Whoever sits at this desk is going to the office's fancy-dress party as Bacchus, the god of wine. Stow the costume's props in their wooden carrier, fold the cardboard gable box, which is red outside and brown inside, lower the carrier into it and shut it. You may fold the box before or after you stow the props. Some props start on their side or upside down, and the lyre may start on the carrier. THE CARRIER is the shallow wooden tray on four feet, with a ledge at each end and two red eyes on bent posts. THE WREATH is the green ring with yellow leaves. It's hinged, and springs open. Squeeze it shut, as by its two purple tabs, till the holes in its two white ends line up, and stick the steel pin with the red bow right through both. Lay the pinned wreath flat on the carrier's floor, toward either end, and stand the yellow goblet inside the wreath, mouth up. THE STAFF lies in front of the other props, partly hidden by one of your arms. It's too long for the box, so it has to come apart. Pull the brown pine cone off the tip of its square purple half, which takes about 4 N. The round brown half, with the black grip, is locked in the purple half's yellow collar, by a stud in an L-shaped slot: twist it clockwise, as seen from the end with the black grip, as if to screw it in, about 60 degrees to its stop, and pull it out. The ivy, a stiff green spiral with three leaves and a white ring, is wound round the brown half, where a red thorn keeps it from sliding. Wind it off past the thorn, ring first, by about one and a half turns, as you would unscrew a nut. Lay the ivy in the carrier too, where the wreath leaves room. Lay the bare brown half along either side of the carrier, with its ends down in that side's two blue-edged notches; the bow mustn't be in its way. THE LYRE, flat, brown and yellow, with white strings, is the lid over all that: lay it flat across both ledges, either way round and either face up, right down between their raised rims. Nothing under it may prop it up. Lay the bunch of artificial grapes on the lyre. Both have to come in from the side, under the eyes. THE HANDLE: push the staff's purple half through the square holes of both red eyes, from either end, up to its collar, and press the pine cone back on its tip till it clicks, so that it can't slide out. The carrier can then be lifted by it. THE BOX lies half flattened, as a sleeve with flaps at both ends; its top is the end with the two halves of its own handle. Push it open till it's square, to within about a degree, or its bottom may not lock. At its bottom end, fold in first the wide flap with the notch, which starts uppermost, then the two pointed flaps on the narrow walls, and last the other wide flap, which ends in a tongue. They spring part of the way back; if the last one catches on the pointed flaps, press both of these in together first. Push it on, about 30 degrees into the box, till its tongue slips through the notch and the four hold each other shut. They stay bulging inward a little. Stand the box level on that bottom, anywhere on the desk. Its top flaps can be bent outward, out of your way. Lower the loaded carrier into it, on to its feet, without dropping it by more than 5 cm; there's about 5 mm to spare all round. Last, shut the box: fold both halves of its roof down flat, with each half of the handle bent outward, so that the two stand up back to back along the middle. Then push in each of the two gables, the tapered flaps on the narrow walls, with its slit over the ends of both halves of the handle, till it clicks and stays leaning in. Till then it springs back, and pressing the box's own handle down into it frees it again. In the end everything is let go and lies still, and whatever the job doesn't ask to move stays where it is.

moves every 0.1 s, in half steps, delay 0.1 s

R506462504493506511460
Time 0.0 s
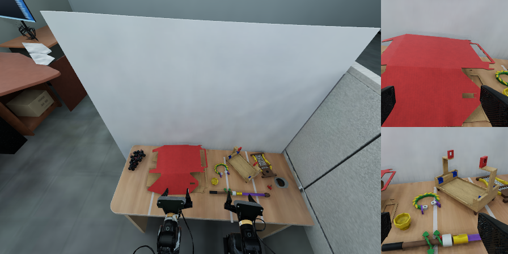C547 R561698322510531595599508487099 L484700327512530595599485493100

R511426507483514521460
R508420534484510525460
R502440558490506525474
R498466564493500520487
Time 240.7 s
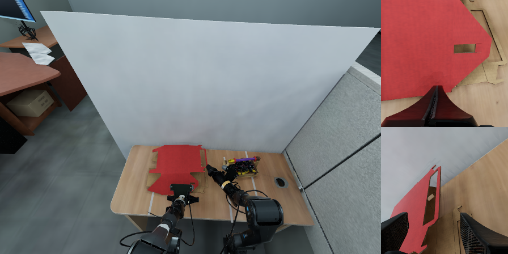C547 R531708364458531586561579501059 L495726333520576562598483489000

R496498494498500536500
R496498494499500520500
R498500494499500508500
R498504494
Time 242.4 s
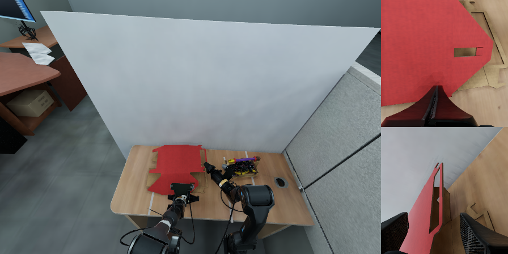C547 R526710369454525585547588500059 L495727335520575563598484489000

R491502521500498496500 L494512496
R490502523 L494512496
R490502523 L494512494
R487506521 L494512494
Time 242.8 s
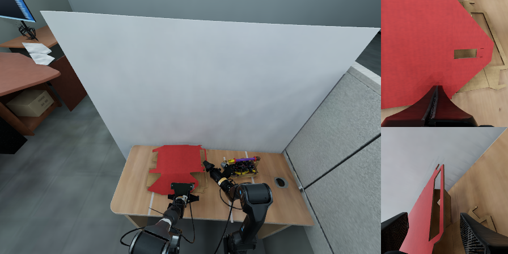C547 R525710371454525585548588500059 L495727335520575563598483489000

R487506517 L493512492
R493504515 L493512492
R497500510 L493510490
R499500508 L493510490
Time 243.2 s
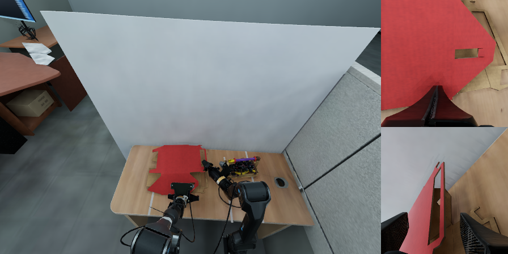C547 R524711372453525585548588500059 L495728336520575563598483489000

R499500508 L493510488
R499500508 L493510488
R498500506 L495508492
L496506496
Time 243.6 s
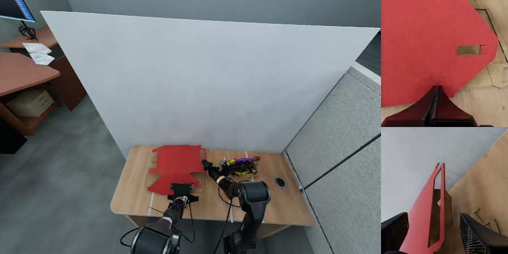C547 R524711373454525585548588500059 L495729335519576562598484489000

L498502498
hold
hold
R500500500500500500460
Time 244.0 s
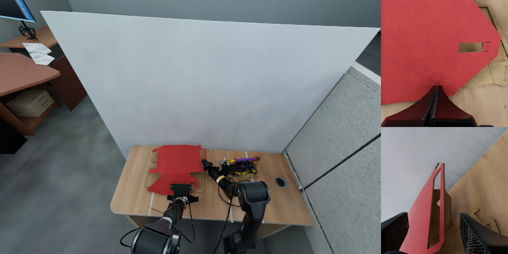C547 R524711373454526585548587500059 L494729334519576562598484490000

R500500500500500500460
R500500500500500500460
R500500500500500500474
R500498500500500500488
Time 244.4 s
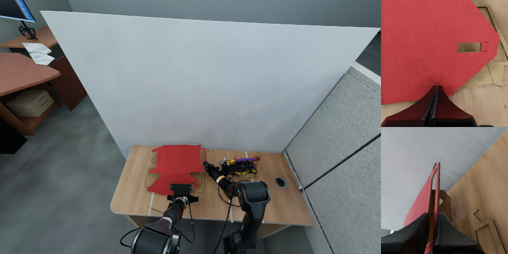C547 R524711373454526585549587500005 L494729334519576562598484490000

R500498500502500500495
R500500500500500500495
R500498500500500500495
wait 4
R498490498 L500500502502498502500
R494482498 L500500506
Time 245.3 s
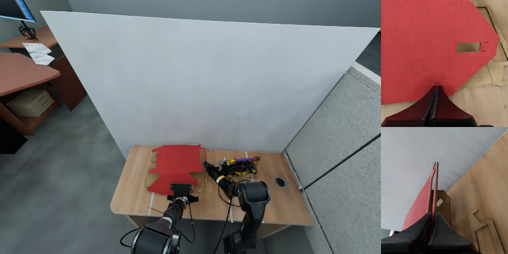C547 R524711373454526585549587500005 L494729334519576562598484490000

R494476494 L499500508
R495474492 L501500510
R499472488 L503498510
R499474486 L503498512
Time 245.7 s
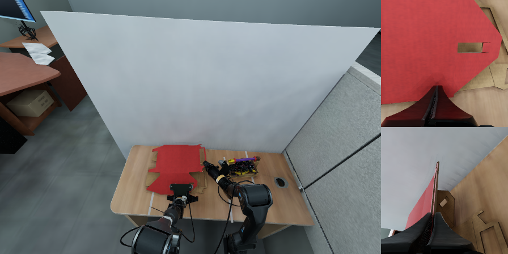C547 R523707373454526585549587500004 L494730335518576562598485491000

R501476484 L503496512
R501480480 L503494514
R501484478 L503492518
R498486474 L503492520
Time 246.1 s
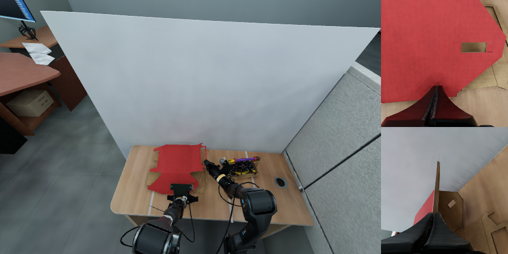C547 R524702372455525586548588500002 L494730335518576562598485490000

R496490472 L501492522
R496492470 L502490524
R494496468 L502492524504496500500
R492500466498496498498 L501494522
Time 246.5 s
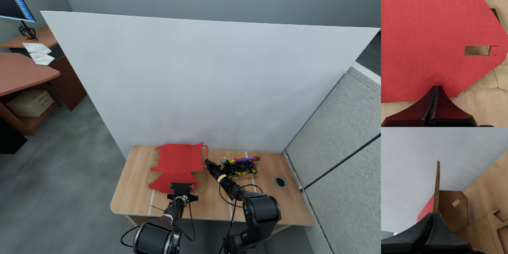C547 R524699370456523587547588500002 L494729336518576563598485490000

R492504464496494496498 L501494522
R492508464496494496498 L501496522
R490512469494494496498 L503496520
R488516467494494496498 L503496520
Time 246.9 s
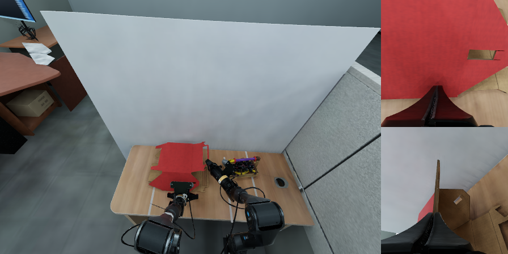C547 R525696368457522588547588501002 L494729338517575564598485491000

R488518465494492496498 L501498520
R486520467494492496498 L501498522
R486522471494492494498 L502496524500498502500
R486520475494492494498 L503494522
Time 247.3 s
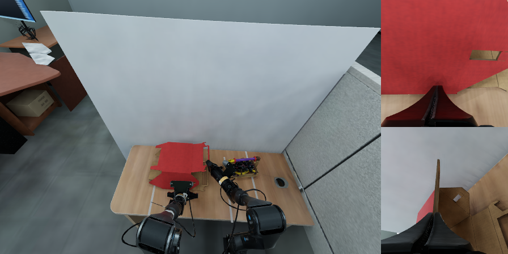C547 R525696367457522587547588500002 L494730339517577562599486491000

R487518479496492494498 L503492518
R489516481496494496498 L505492516
R491514483496494496498 L505492514
R491510485498494496498 L507492514
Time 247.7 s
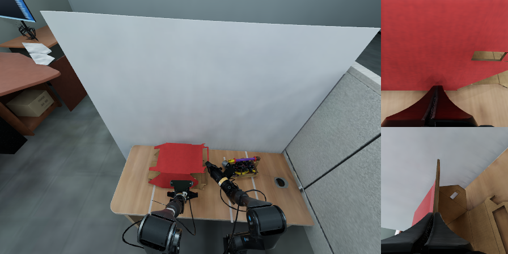C547 R524698365456524586548588500002 L493730340515577562599486493000

R493506490 L505492512
R498502496 L505494510
L502496506
L502496504
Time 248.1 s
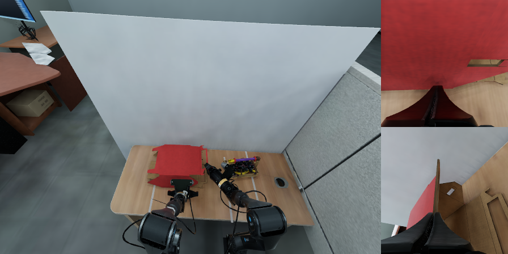C547 R523699363454526585549587500002 L494730341515577562599486493000

hold
hold
hold
hold
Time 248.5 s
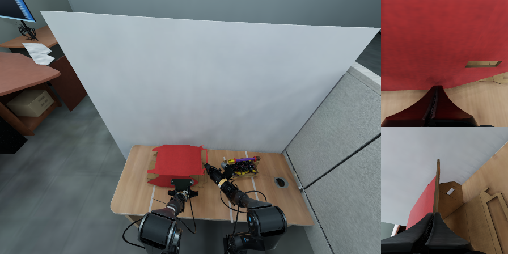C547 R523699363454526585549587500002 L494730341515576563599486492000

L498500506504500500500
L499500510
L499500514506500500500
L499500514508500499500
L499500516508500499500
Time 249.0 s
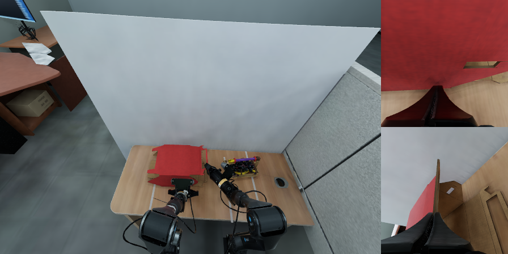C547 R523699363454526585549587500002 L494730343516575564599487491000

L497500516508498497500
L497500510
L496500506
L496500502
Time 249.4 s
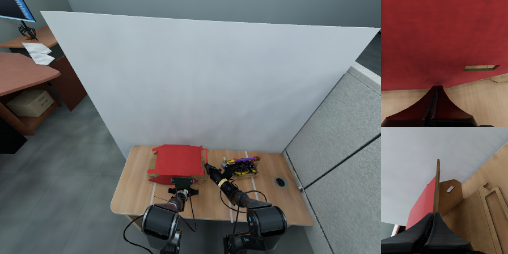C547 R523699363454526585549587500002 L495729345517573567599486490000

L496500500
L496502500
L496502500
hold
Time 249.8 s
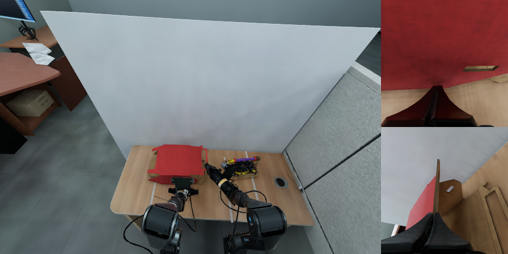C547 R523699363454526585549587500002 L495729345517572567599486490000

L498502498
L498502496
L498502496
L498502496
L500502496
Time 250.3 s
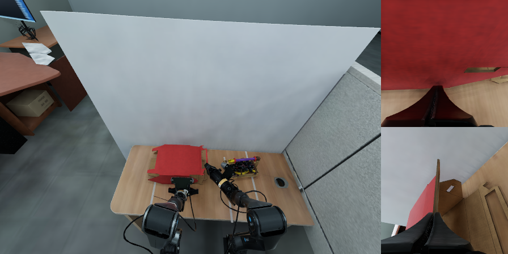C547 R523699363454526585549587500002 L494729346516572567599486491000

L500502496
L500502496
L496484472
L493468450
L489460429
L487464419492506499500
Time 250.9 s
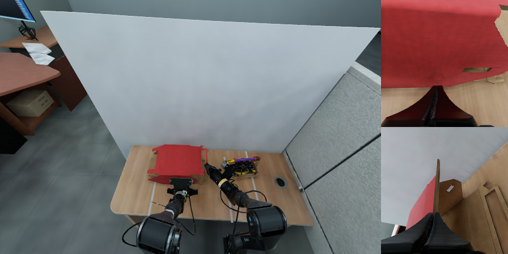C547 R523699363454526585549587500002 L492723341516569570599486492000

L494482438490508499500
L499498462490506501500
L503506482492504501500
L501506490
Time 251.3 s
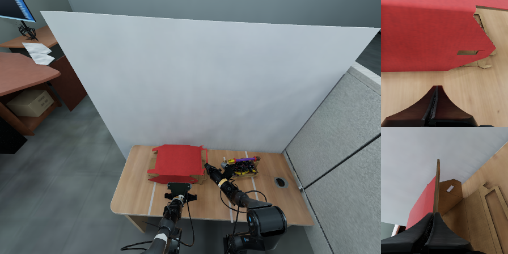C547 R523699363454526585549587500002 L492720335518571568598485489000

L501506492
L502504494
L502502496
hold
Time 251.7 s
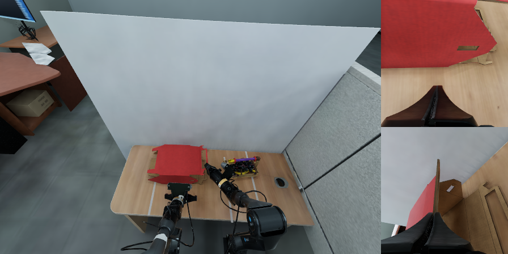C547 R523699363454526585549587500002 L492721334519572566598485489000

hold
hold
L504498502502496500500
L504496504502498498500
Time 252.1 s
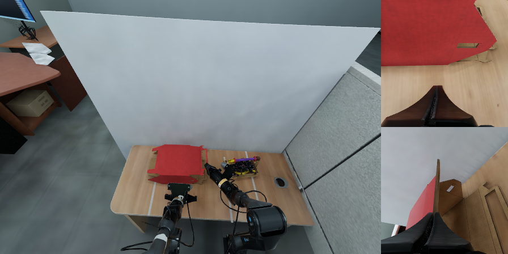C547 R523699363454526585549587500002 L492721333519573566598485489000

L502496504
L502496504
L502496504
L502496504
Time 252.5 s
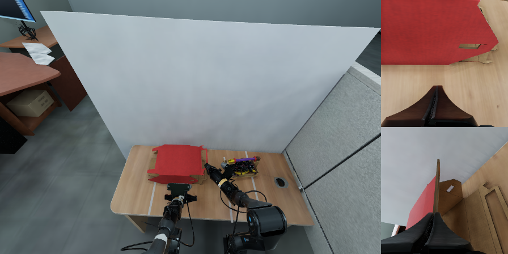C547 R523699363454526585549587500002 L492721333518573566598484491000

L502496504
L502498504
hold
hold
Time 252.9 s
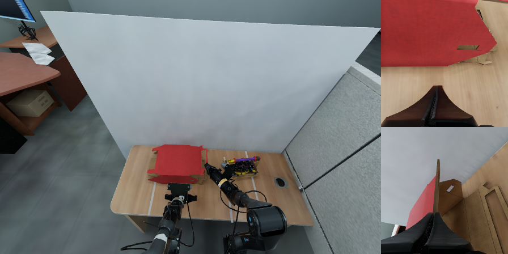C547 R523699363454526585549587500002 L492721334519572567598484490000

hold
R502498500500502502498 L502500498500498502500
L500502498498502502500
hold
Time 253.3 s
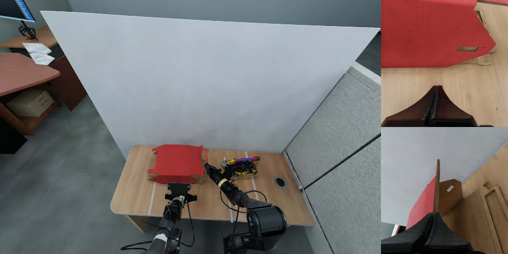C547 R523699363454526585549587500002 L492720334519572567598484490000

hold
hold
hold
hold
hold
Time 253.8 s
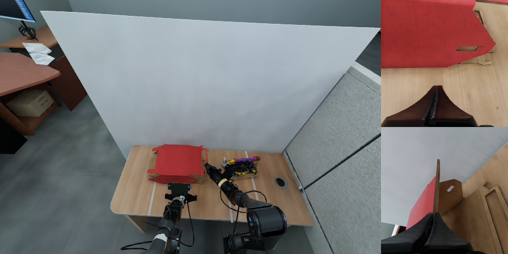C547 R523698364454525585549587500002 L492720334519572567598485489000

hold
hold
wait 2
R502498504499498484498 L492484499500496500500
R504494506500494470498 L484468497498492498500
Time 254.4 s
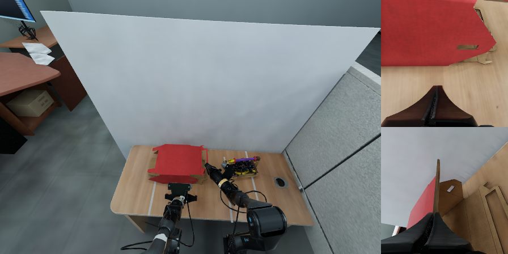C547 R524698363455526585549587500002 L492720334519573566598485489000

R507492510499492456498 L471454490494486500500
R507492512499490450498 L461446483494482502500
R509496511499490452498 L453438483494480502500
R511498511499490454498 L449434485496478500500
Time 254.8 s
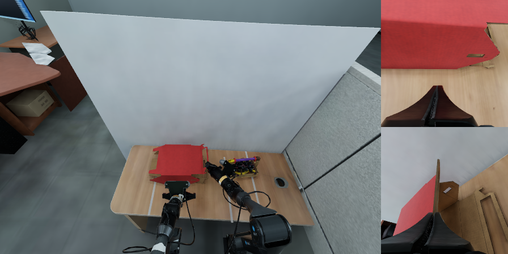C547 R525696365458535584566575503002 L487711333512573567599485498000

R511500511499492462498 L457438489498482498500
R515500513501490460498 L462440507497490492500
R519500517501488458498 L463440523495494486500
R517500513500490466498 L480456523497500486500
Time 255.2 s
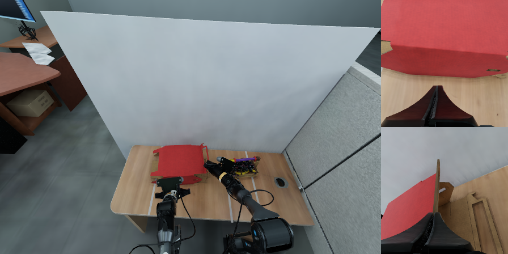C547 R525695366459542581579560509002 L478700333507574566598483509000

R521500515502490466498 L487472541497506480500
R525500518502490466498 L484486557494510472500
R527500518502492470498 L484488559496508474500
R532500522504490464498 L482492567500510470500
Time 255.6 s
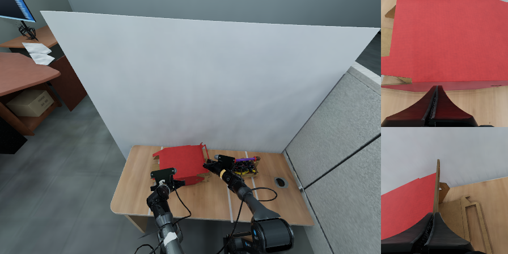C547 R527694368459547579587546518002 L475696341517575564596472507000

R534504524503488462498 L481500569500510468500
R530506522502492470498 L485502551500508474500
R530508522502492470498 L487504547502506476500
R530508522502492472498 L489506543503506478500
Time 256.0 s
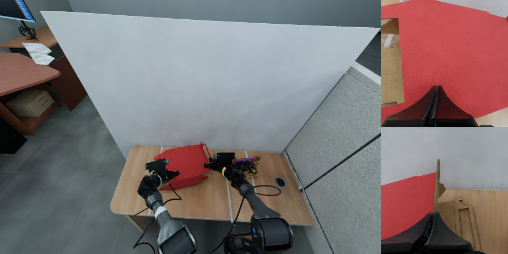C547 R529693370460550577591532526002 L472697350530573562591459505000

R530506522504492472498 L489508543503506478500
R523506518503496480498 L492504529503504484500
R517506513501500488498 L493504522503502486500
R515506511499502492498 L495506520503502488500
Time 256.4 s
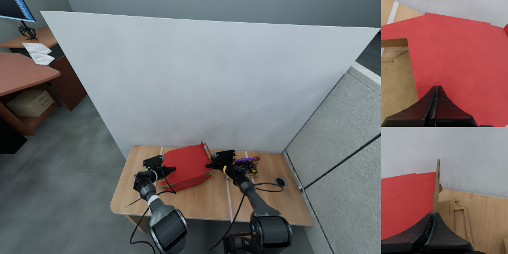C547 R531693371462553576592522531002 L470699355537570561587451503000

R515506511500502494498 L495506522503502488500
R515506511 L495504520503502488500
R513506511 L495502518501502488500
R511504509 L495504518501502488500
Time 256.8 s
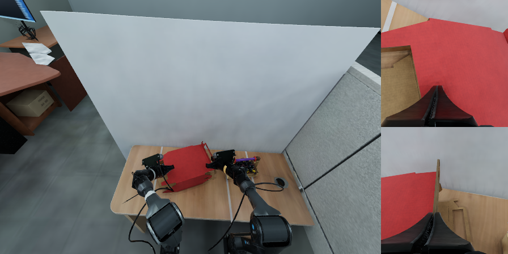C547 R532693372462553576593521532002 L468700359541568561585447502000

R509502507 L497504518501502488500
R506500506 L499502514503502490500
R504500504 L501500508504502494500
L500498504
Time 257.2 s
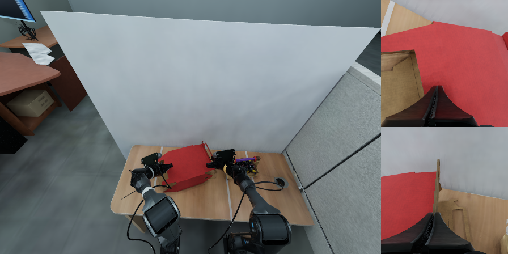C547 R532693372463554576593520532002 L468701361544566560583444501000

L500496502
hold
hold
hold
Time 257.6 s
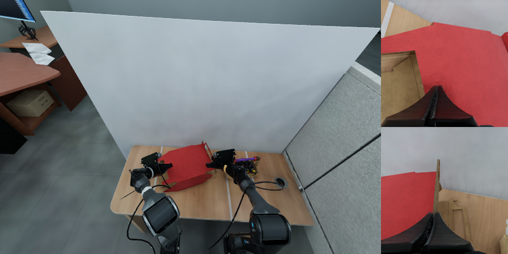C547 R532693372463554576593520532002 L468701361545566561582443501000

hold
hold
hold
hold
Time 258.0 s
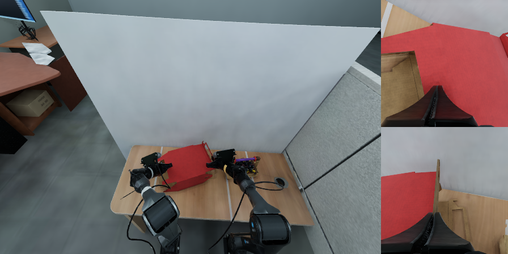C547 R532693373463554576593520531002 L468700361545565561582442500000

L504518498502498494500
L506536498503494488500
L508534495501496490500
L514536499501494486500
L516534503503494486500
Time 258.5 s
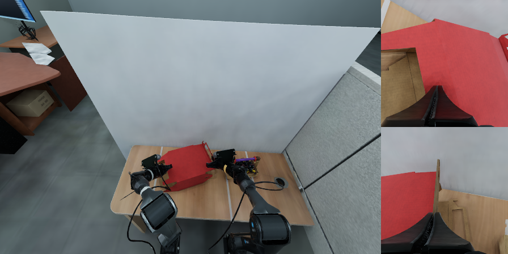C547 R533694373463554576593520531002 L469703361548560563578438500000

L520536503503494484500
R496498498 L514530499501496488500
R496498498 L514524497499498490500
R496500498 L518522497497498490500
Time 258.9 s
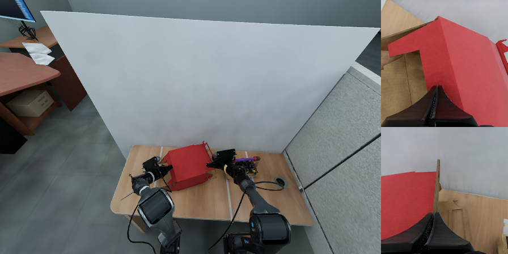C547 R533694373464554576593519531002 L470707363551554567573432500000

R496498498 L524520496497500490500
R496500498 L528518496497500488500
L532518496499502488500
L532518496499502488500
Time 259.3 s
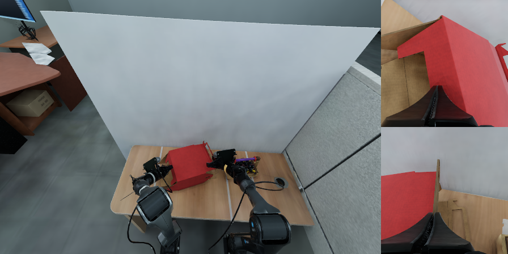C547 R534694373465554576593519530002 L472708364551551569570428501000

L530514492497504492500
L525510490498506494500
R496500498 L523508490496506496500
R496500498 L523508488496506496500
